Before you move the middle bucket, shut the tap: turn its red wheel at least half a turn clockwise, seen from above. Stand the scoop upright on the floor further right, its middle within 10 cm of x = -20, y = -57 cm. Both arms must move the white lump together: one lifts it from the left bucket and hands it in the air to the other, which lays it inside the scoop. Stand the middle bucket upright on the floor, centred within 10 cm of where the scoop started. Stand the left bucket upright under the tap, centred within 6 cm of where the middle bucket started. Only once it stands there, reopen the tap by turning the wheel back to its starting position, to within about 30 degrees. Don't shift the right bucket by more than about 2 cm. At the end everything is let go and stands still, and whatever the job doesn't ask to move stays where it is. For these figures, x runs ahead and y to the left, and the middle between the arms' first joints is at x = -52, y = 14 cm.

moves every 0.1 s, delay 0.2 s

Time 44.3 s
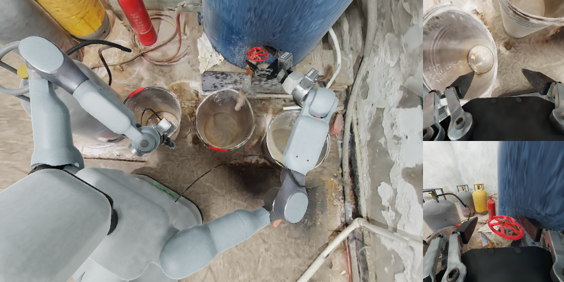C580 R534669363428513568569500573089e552668229 L441744298503596526573516433101e377630329

R503507505499496500500
R505503503
R504502500
hold
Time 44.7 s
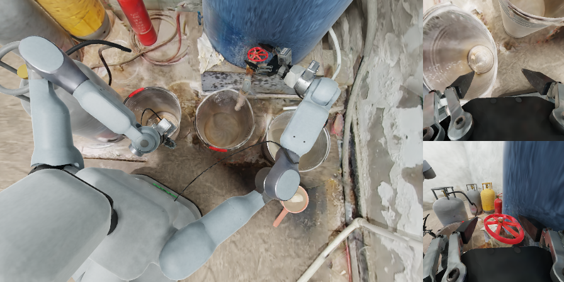C580 R534672365423513562563501578089e546664242 L441744298503596526573516433101e377630329

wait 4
R501501501500500499495
R502501501500500499495
R501501501500500500492
R500501500500500500492
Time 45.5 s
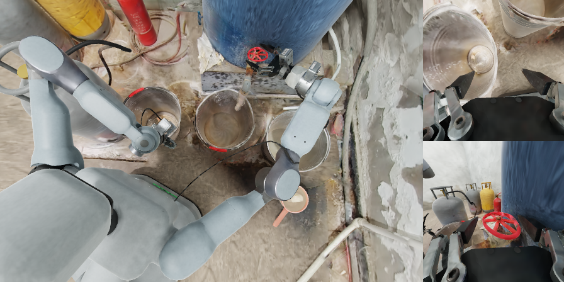C580 R535672365423514562563500578085e546664242 L441744298503596526573516433101e377630329

R500501500500500500492
R499501500500500500492
R500501499500503500492
R500501499500505500492
